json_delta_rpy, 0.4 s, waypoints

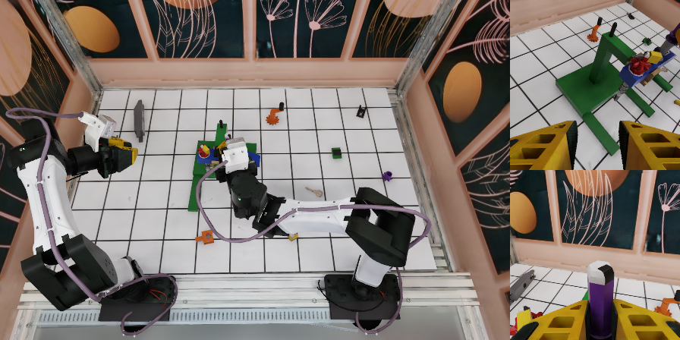R 306 50 265, 97 24 1, 24 -97 2, 15. L 281 290 283, 54 -70 -47, -68 -69 25, 28. Camera -167 -5 967, 49 -1 -87, -1 -100 1

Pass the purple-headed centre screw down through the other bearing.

{"right": {"position": {"x": 0.9, "y": -3.8, "z": -16.9}, "rotation": {"roll": 0.1, "pitch": 0.2, "yaw": -1.3}, "grip": 0.00}, "left": {"position": {"x": 0.0, "y": -0.2, "z": 0.1}, "rotation": {"roll": 0.0, "pitch": -0.1, "yaw": -0.1}}}
